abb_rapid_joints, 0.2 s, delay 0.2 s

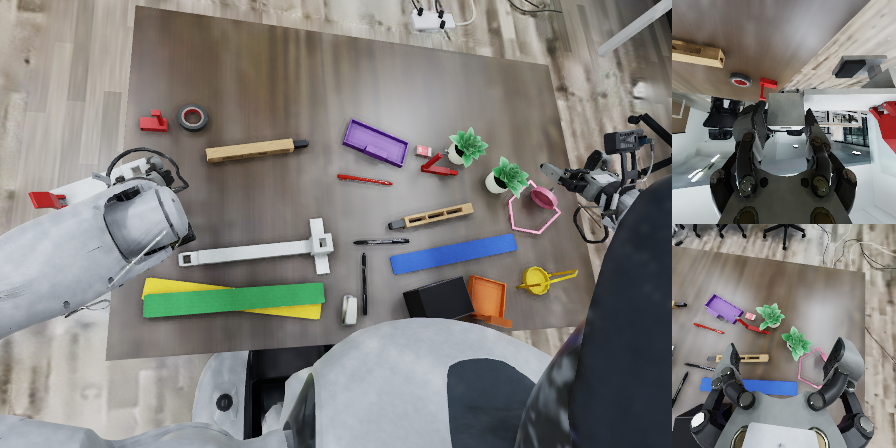R joints -93 -51 129 -113 -33 -21 67, 434 -469 267, 82 16 -56, 19 -98 0, 121. L joints -5 -15 29 -120 138 -54 -11, 416 368 135, 56 19 -80, -39 92 -6, 48. Camera 141 208 875, 24 -26 -94, -6 -96 26
T_ROB_R: MoveAbsJ [-92.7,-50.6,129.0,-113.1,-33.1,-20.5,66.7], vmax, fine, tool0;
T_ROB_R: g_MoveTo 120.6;
T_ROB_L: MoveAbsJ [-5.0,-15.5,29.4,-120.0,138.1,-53.6,-10.9], vmax, fine, tool0;
T_ROB_L: g_MoveTo 47.9;

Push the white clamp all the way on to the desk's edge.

T_ROB_L: MoveAbsJ [-13.3,-16.2,43.8,-115.5,158.4,-39.6,5.4], vmax, fine, tool0;
T_ROB_L: g_MoveTo 3.6;
